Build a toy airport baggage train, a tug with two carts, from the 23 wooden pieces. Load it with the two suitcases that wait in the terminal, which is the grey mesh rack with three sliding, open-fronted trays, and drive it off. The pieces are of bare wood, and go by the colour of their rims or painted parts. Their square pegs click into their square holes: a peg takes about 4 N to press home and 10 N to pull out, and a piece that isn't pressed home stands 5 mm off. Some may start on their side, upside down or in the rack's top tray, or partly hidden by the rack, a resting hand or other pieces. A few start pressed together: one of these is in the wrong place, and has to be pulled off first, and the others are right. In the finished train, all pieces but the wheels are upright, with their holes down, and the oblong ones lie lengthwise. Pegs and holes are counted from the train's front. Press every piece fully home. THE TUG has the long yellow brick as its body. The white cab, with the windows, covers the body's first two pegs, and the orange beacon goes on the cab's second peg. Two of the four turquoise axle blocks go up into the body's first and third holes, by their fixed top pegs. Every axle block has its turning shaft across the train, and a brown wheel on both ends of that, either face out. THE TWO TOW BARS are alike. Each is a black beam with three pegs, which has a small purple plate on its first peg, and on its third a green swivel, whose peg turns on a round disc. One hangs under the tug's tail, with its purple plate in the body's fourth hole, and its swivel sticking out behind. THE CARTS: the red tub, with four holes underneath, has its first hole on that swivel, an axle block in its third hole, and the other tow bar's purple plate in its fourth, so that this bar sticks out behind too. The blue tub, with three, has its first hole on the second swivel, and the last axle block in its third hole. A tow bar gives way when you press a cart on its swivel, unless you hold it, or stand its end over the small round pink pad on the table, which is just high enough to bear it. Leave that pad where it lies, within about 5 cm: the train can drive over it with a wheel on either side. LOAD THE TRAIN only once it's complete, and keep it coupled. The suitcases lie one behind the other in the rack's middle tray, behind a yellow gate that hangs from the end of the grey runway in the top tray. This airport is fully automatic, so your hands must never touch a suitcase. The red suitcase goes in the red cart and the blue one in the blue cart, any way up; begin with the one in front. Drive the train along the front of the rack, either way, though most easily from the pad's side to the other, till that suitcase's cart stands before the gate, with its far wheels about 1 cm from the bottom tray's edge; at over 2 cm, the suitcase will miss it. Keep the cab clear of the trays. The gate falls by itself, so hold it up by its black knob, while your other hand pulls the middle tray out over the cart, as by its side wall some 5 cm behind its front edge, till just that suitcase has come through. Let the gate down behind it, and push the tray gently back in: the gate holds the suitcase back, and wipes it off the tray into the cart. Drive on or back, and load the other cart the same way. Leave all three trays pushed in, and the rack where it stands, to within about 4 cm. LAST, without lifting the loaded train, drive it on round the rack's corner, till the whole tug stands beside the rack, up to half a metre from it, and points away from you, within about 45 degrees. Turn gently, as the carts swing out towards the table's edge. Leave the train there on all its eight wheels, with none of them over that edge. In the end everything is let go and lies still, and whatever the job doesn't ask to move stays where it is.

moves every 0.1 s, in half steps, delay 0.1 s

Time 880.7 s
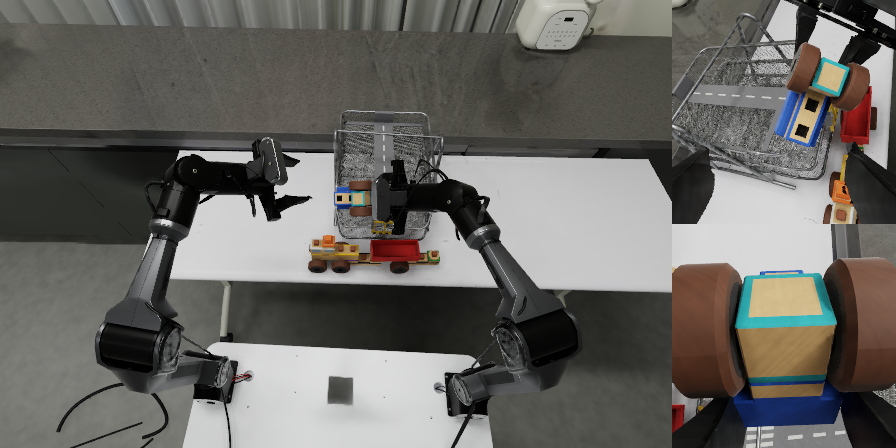C558 R516669372439564546499441580052 L482645364575555537519536409071

R474486486484494532490 L543560533510520512500
R476486485485496527490 L543556530509518508500
R476486482486496526490 L543552524507518507500
R477484481488494524490 L539548523506514506500
R480482481489494520490 L526538519503508506500
